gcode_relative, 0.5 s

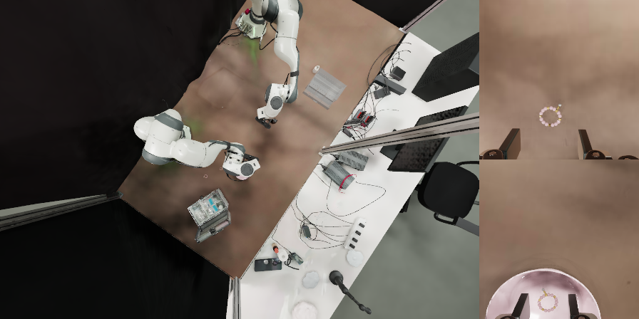R 546 -451 80, 0 0 -100, 97 26 0, 37. L 472 -54 60, -1 0 -100, -100 4 1, 55. Camera 500 -452 1294, -2 3 -100, 82 57 0

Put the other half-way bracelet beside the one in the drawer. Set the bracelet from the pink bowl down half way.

T1 G91 G1 X3.1 Y-17.4 Z0.6 A-0.3 B-0.3 C1.2 S35.7
T2 G91 G1 X-0.1 Y-1.1 Z-0.4 A0.0 B0.0 C0.0 S54.1
